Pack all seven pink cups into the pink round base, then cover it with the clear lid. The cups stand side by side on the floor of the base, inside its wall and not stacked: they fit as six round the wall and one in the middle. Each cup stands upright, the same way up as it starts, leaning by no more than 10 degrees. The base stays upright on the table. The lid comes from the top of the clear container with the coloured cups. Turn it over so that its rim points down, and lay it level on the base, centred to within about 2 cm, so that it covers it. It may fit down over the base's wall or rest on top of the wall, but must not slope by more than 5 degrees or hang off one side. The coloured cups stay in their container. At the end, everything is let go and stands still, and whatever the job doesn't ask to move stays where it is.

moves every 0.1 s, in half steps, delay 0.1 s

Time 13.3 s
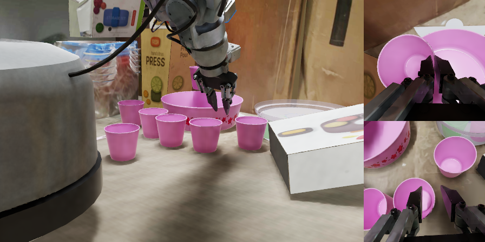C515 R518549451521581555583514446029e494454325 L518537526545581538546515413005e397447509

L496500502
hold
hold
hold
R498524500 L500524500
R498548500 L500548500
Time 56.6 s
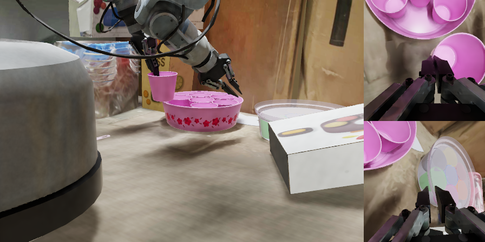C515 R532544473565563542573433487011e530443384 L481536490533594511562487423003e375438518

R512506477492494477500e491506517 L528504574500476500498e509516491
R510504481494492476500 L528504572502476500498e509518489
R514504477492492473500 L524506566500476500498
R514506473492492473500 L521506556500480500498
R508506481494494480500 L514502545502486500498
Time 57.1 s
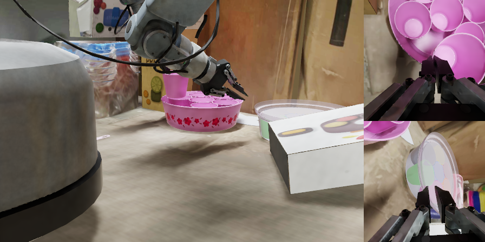C515 R536545468575550543557418496011e527446387 L488537507530594518577487437003e379440516

R512506477492494477500 L508500519500494500498
R514502475491492471500 L502500504
R508506477494496480500
R508506481494496482500
R509500487494494480500
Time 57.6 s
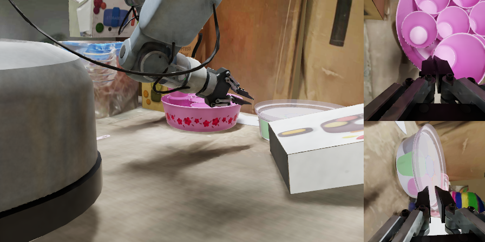C515 R539545462582537545539408503011e522450387 L489537511529594519579487440003e380440516

R508504481494494482500
R507504485497496486500
R511504483497500486500
R513502483497500486500
R512504479495500486500
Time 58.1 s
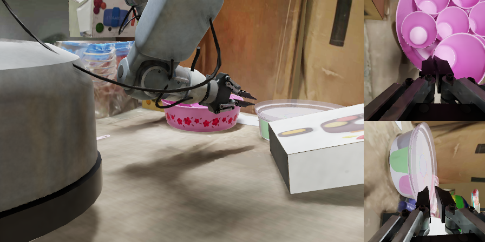C515 R540545460584526548526404508011e518455383 L489537511529594519579487441003e380440516

R511502483495498486500
R507502489497500492500
R505502494
R504498500
hold
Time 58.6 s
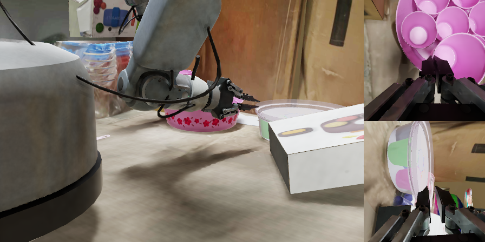C515 R542546457585521548519402510011e515458379 L489537511529594519579487441003e380441516

hold
R510522505500500500519 L504520502
R519548510500500500519 L508542503
R527548514500500500513 L500564502
R529534512 L492568501
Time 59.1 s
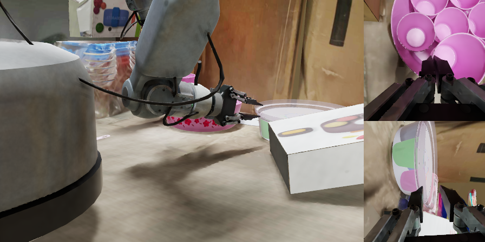C515 R544551459585522548520402510028e512460382 L492542511531593519579486440003e382442515

R527522510e482512506 L488558499
R521512510e488508499 L490546501e500522482
R518506504 L494540501e498520482
R515502509 L496532498
R513500511 L496524500
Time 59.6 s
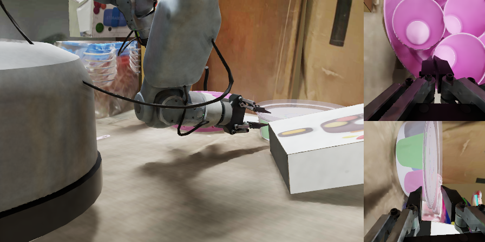C515 R549556461585522548519402510029e509462384 L491554511530594519579487440003e384447511

R511498511 L496520502
R506498505 L496520500
R502498506 L494520499
R502498504 L494520499
R502498504 L494520499
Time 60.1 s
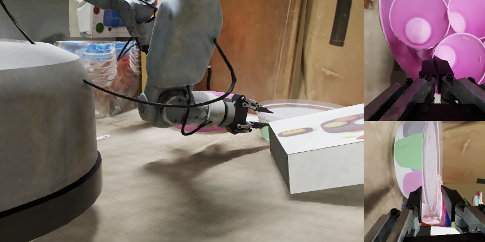C515 R551556462585522548519402510029e509462384 L491558511530594519579487441003e385448510

L496514498
Re495504492 L494508499
Re495504492 L496504498
R501504494 L496504498
R500504496 L496504498
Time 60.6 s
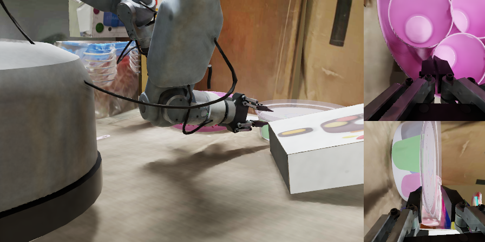C515 R551555463585521548519402510029e509462384 L491559511530594519579487441003e385449509

L496504498
L496502498
hold
hold
hold
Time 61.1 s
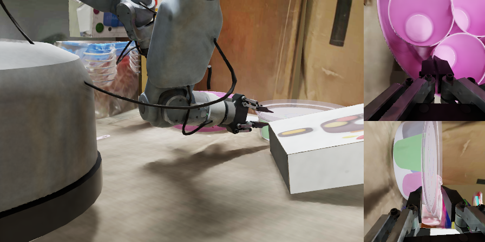C515 R551556462585522548519402510029e509462384 L490560511530594519579487441003e385449509

R500500500500500498471 L500500500502500498514
R500500500500500498471 L500500502502500498510
R498498502500500500481 L498500498500500500507
R498496502500500500490
R500496502500500500490
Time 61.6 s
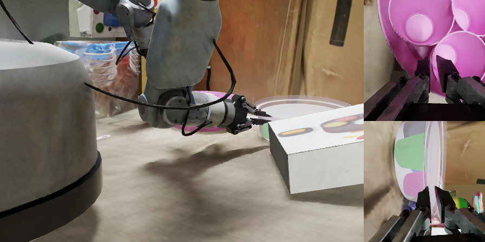C515 R550556462585522548519402510010e509462384 L490560511530593520579487440011e385449509

R504496502502500500490
R504498502 L498472502
L498444502
R500488500504500502490 L494428499503506494500
R500478500508502503490 L487424493507510489500
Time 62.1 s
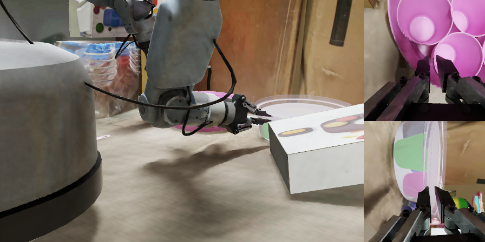C515 R551556462585521548519402509010e509462383 L489553511530593520579487440011e381447511

R500480502510502503490 L481442492507508493500
R498456502521502510490 L468446483511514489500e436482505
R498430500531504515490 L452442482517520483500e410472504
R498418502536504517490e531478435 L436456477517520483500
R491424507536502517490e518484432 L443464471515520485500
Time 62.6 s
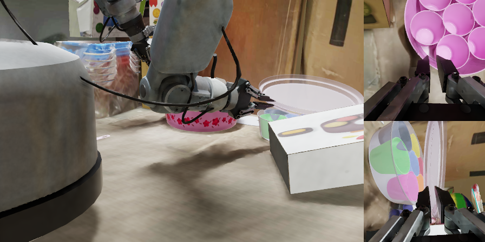C515 R552543462585518550526404492010e515458377 L480538511543586527570488429011e365440514

R492454497523502514490 L458482473507514491500
R490456499523500514490 L456482480511516489500
R486444503532498517490 L446472482519520482500
R484440503536496519490e501492438 L426478474517522485500
R480446506536494519490e490496435 L429478472517522485500
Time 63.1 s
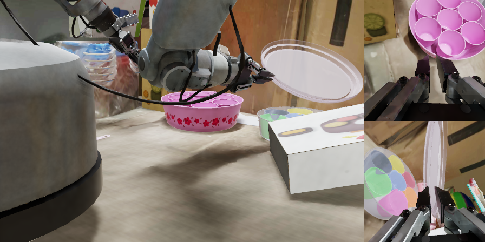C515 R550528463582516555538414467010e520454365 L468530508559574531555491417011e348430514

R478462496534496523490 L432474476519522484500e432454482
R476466500534494523490 L428478476517522485500e436452479
R472470504534492521490 L432478480515518485500
R470474505532490521490e482502455 L438480483515516487500
R466478505530490524490e478504450 L463494487507510493500
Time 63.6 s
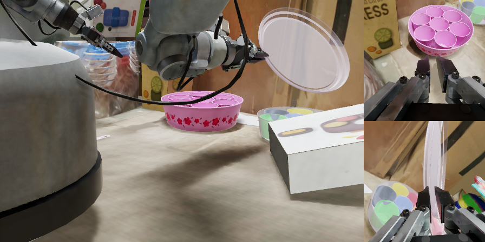C515 R545517465576511564555436446010e519452354 L452521503576558530537499407011e333418510

R470482499530492526490 L484506495
R466484505530488526491
R466486507528486524491
R464488507528486524491e486500473
R464490507528486526491e484502473
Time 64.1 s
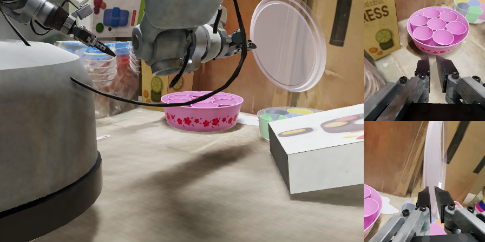C515 R537512467567508574572466439010e517451346 L449521502578556529535500406011e331415510

R466494507526488528491
R467496509524488528491
R465496511524486528491
R465498511524484528491
R467502511522484528491e484504481
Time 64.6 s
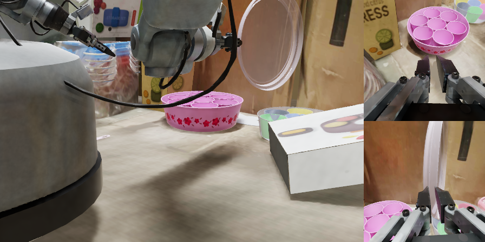C515 R529510470556504583583501444010e514451342 L449521502578556529535500406011e331415510

R469504511520484528491e463514469
R473504510521486530491
R473506512521486530491
R479506508519490531491e417532465
R485508507517490533491
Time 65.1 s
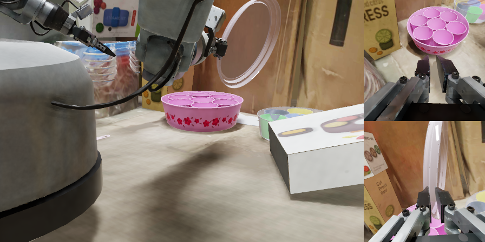C515 R520510474541501591586533460010e503456335 L449521502578556529535500406011e331415510

R481510512517488533491
R479510516515486531491e470516501
R478512520513486533491e458520498
R483512513513490535491
R485516513513490535491
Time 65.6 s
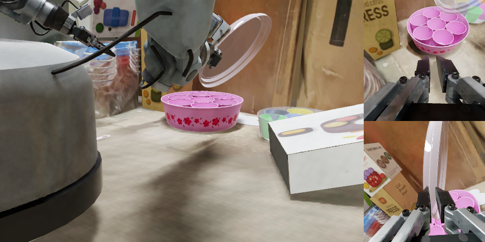C515 R514513478530501595574563476010e494460333 L449521502578556529535500406011e331415510

R481518516511488535491e467520509
R483518517509488535491e463520509
R489518513509492535491
R491522511509492535491
R489522513509492537491
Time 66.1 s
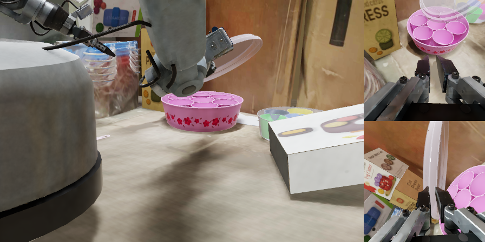C515 R510518482520501598550586489010e489464336 L449521502578556529535500406011e331415510

R493520513509494535491
R493518511507494532491
R497512506504496522491
R498508504504498518491
R497508506506498522491
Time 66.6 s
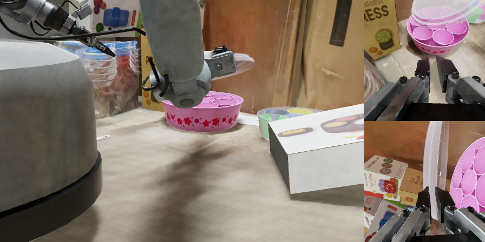C515 R508523484514501599525597496010e487466340 L449521502578556529535500406011e331415510

R497510506506498524491
R500508504503500516491
R500506502504500520491
R498508502507500530491
R500504502504500518491
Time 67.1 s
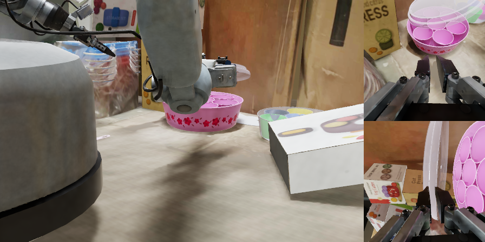C515 R507526485513500599504600499010e486467342 L449521502578556529535500406011e331415510

hold
R502496502e490502499
R502494500e490504501
hold
hold
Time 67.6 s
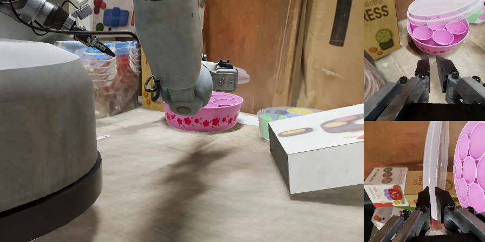C515 R508526486513500599500600500010e484468343 L449521502578556529535500406011e331415510

hold
hold
hold
hold
hold
hold
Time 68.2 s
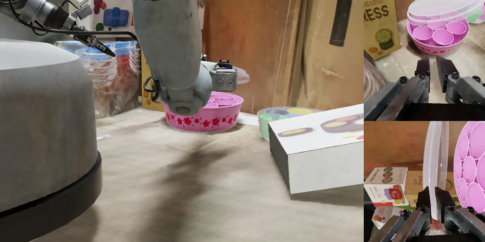C515 R508526485513500599500600500010e484468343 L449521502578556529535500406011e331415510

hold
R491520515500500496491
R482538528499498492491
R486548521
R498548504
R503554492
R501554488
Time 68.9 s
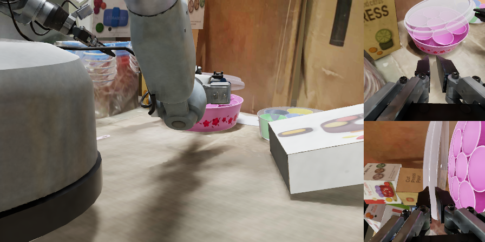C515 R505534489512499599503600501010e482471351 L449521502578556529535500406011e331415510

R501540490
R501536492
R501538492
R501538492
R501530492
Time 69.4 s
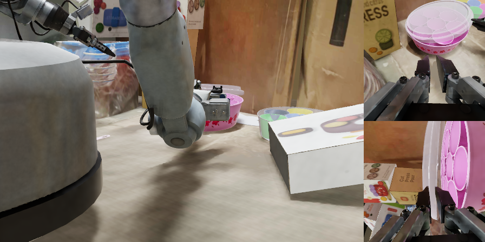C515 R505541487512498599503600502010e481473357 L449521502578556529535500406011e331415510

R501526494
R501524494
R501526494
R501526494
R501528494
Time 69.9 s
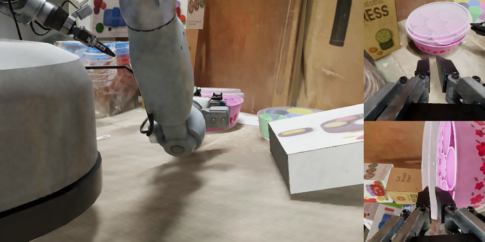C515 R505545486512498599503600502011e480474361 L449521502578556529535500406011e331415510

R501522494
R502516496
R500510496
R500508498
R500508498
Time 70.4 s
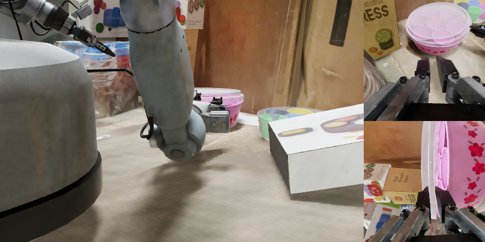C515 R505547486512499599503600501011e480474363 L449521502578556529535500406011e331415510

R500506498
R502504498
hold
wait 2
R500500500500500500514
R500500500500500500509
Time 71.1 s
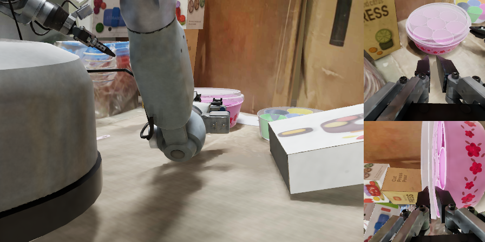C515 R505548486512500599503600500011e480474363 L449521502578556529535500406011e331415510

R500498500500500500507
hold
R498496502
hold
R496498480
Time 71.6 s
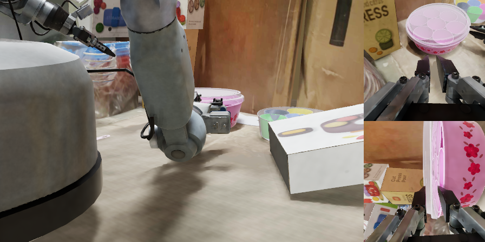C515 R505549486512500599503600500019e480474361 L449521502578556529535500406011e331415510

R495498460
R499480440496500500500
R505454435492500503500
R509418443490500505500
R510398455489500507500
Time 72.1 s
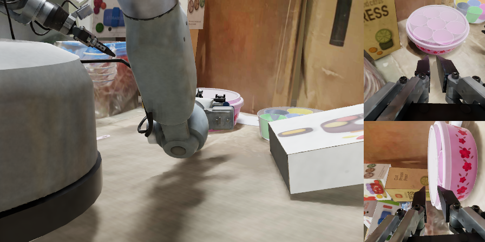C515 R505544473512506599502600494019e482469346 L449521502578556529535500406011e331415510

R507396467491500507500
R504410474492500505500
R499448486e498472458
R498478496e491494487
hold
